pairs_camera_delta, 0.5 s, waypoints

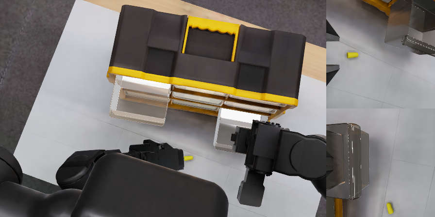R 190 67 1111, -5 -5 100, -98 -17 -6, 5. L 12 124 1159, 55 4 84, 7 99 -9, 33. Camera 1248, 0 -16 -99

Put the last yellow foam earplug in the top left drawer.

R: position x=+1 y=-2 z=-1 rotation rx=+0.2 ry=+0.1 rz=-0.2 grip=-1 | L: position x=+13 y=+0 z=+10 rotation rx=-2.9 ry=+0.1 rz=-2.1 grip=-1
